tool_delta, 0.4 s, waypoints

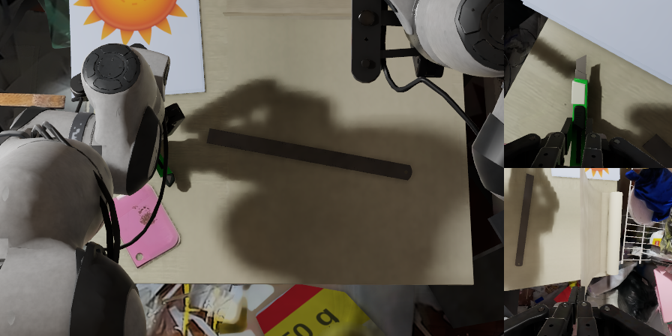R 188 872 382, 1 91 42, 0 -42 91, 3. L -163 1276 338, 1 100 0, 86 -1 50, 18. Camera 1309, 0 97 23, 100 0 0

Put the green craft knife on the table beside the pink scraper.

R503501500500501501497 L508503517501500502528
